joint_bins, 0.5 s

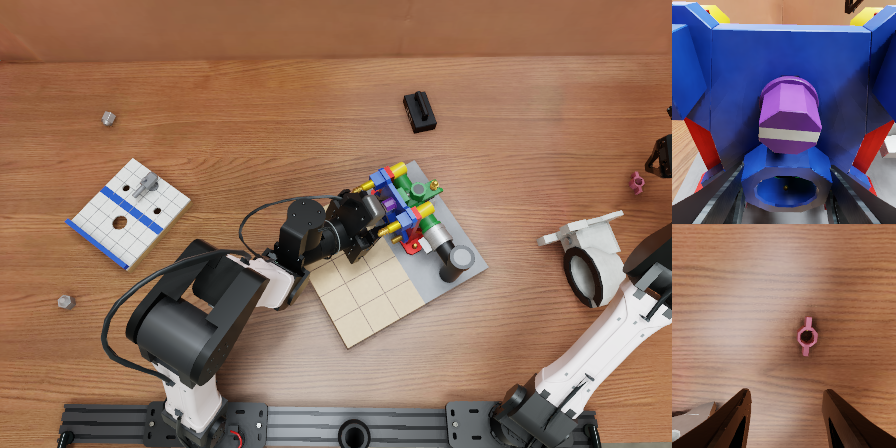R joints -39 142 142 -78 -9 -39, 427 -552 121, 24 0 -97, 3 -100 1, 44. L joints -30 110 37 56 29 9, 342 -51 98, 46 -85 -27, -88 -48 0, 44. Camera 25 33 888, 36 0 -93, 0 -100 0

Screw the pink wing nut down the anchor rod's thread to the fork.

127 145 142 132 130 134 123 128 128 128 128 128 128 0
